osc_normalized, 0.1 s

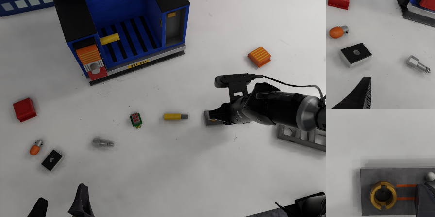R 284 -167 26, 25 -2 -97, -13 -99 -1, 18. L 166 265 114, 90 -15 -41, 1 -93 36, 100. Camera 91 66 683, 36 -9 -93, -24 -97 0

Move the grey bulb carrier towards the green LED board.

[-0.007, 0.019, 0.105, 0.004, -0.003, 0.007, 0.89, 0.000, 0.000, 0.000, 0.000, 0.000, 0.000, -1.00]
